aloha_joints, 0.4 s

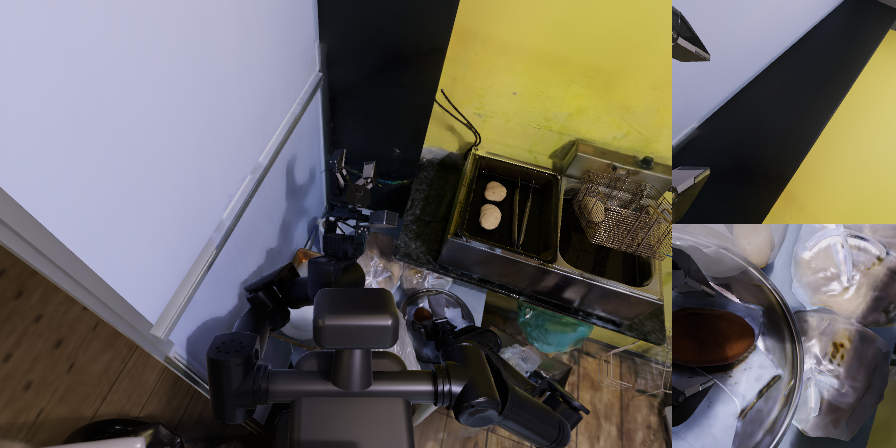R joints 21 -51 20 -115 -58 33 -28, 321 -280 55, 56 9 -82, 16 -99 1, 78. L joints -47 2 -58 -130 -64 71 -14, 471 -14 729, 86 -14 49, 28 -68 -67, 96. Camera -170 27 1415, 55 0 -84, 1 -100 0
[-0.822, 0.036, -1.007, -2.268, -1.116, 1.244, -0.242, 0.90, 0.368, -0.888, 0.349, -2.010, -1.009, 0.579, -0.485, 0.73]

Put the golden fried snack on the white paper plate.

[-0.822, 0.036, -1.007, -2.268, -1.116, 1.244, -0.242, 0.90, 0.302, -0.824, 0.411, -1.891, -0.930, 0.542, -0.423, 0.65]
